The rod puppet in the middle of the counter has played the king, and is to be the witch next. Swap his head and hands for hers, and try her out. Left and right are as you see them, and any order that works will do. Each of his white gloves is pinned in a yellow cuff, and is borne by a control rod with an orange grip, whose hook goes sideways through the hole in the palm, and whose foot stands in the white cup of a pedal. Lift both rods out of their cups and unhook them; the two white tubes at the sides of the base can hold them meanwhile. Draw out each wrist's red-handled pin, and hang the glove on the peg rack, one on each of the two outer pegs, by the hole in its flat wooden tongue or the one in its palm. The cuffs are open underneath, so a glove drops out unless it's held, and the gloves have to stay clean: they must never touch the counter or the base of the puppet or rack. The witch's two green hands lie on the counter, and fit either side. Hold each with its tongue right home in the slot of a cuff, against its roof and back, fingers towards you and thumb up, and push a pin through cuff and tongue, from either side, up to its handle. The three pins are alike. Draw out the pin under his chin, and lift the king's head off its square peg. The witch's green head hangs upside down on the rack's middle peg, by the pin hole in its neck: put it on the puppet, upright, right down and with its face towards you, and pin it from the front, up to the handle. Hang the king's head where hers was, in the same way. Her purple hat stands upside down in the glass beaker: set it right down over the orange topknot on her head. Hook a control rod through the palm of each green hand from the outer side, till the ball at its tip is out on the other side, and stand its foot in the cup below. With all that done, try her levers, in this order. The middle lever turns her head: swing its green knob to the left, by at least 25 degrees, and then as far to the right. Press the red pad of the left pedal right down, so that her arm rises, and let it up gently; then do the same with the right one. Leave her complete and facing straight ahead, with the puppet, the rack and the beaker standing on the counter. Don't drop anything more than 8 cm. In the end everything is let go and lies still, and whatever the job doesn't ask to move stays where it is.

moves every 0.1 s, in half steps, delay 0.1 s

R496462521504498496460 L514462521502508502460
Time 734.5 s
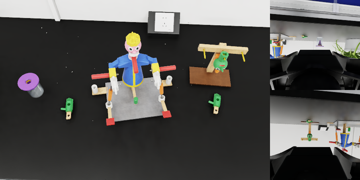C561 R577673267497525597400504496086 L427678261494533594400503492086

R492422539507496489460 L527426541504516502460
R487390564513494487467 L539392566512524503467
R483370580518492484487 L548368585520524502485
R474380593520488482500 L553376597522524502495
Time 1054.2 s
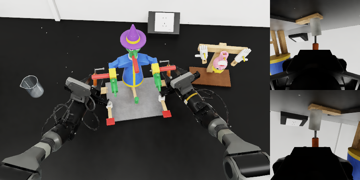C561 R538682377456510589412514455039 L471683366532517593407487534037

hold
hold
hold
R500500500500500502461 L500500500500500500463
R500500500500500502461 L500500500500500500463
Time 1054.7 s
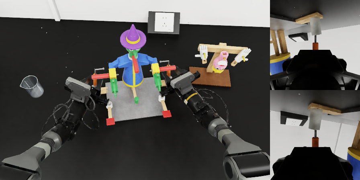C561 R538682377456510589412514455031 L471682366532517593407487534030

R500500500500500500477 L500500500500500500477
R500500500500500500488 L502500500500500500487
R500500500500500500488 L502502500500500500487
R500500500500500500488 L502500500500500500487
R508480499499492508490 L496480498499508492490
R514458498496484517490 L492458497500516484490
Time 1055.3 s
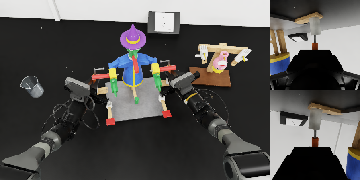C561 R538682377455511589412513454013 L471682366532517593407488534013

R514440498496482521490 L488442497502516480490
R514424498498486520490 L486430498502510478490
R517438494502492514490 L485446492502504484490
R519460490501498508490 L484466486501502490490
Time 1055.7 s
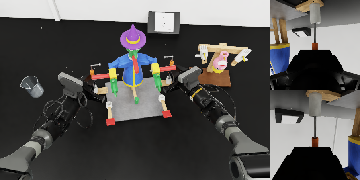C561 R539674377447509585415504447013 L470674366540514590409496541013

R528482465 L481488460
R538498440 L481504436
R535506448 L484506443
R529496451500494500490 L490498449502506498490
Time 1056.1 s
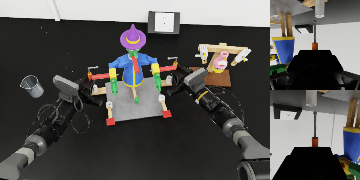C561 R541670370445508583417503445013 L470671359542514590410498543013

R522488447500486500490 L498492448502516498490
R518490460500486500490 L498494460502514498490
R511488469500476500490 L495494474500524498490
R507488475498468498490 L496496482498532500490
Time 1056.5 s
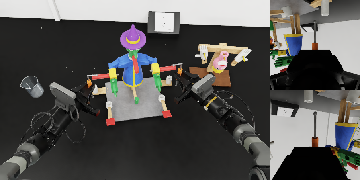C561 R543666362439506579421505438013 L471668351550512586414496550013

R507484475496462496490 L496496484496538500490
R508484479496464496490 L495492489498536498490
R509494487494472499490 L493496493496530496490
R512510499492488503490 L495502492494528497490
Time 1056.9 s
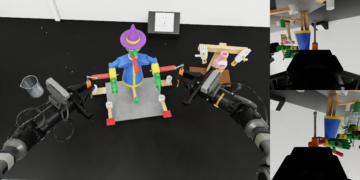C561 R542659356421508560440510420013 L472663348569512572429492570013

R515520508492500505490 L493508495492526497490
R518522516492508505490 L490510497492524497490
R518520520492510505490 L488510499492522497490
R519520522493510507490 L486508502491522495490
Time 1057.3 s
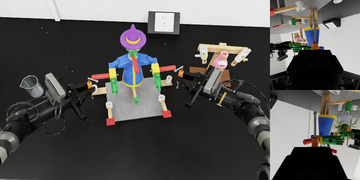C561 R541659355418508556444509418013 L473662345580514559442491581013

R521518522493510507490 L487506506491520495490
R518514520494510505490 L485510510489508493490
R514506517496508504490 L484514516489498491490
R507502511498506502490 L482516522491490489490
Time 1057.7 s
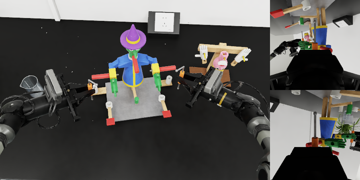C561 R543661356419509558442507419013 L474660342588516545456490589013

R503500506 L479514526491486489490
L479512526491486489490
L479512526491486489490
L481510524493486491490
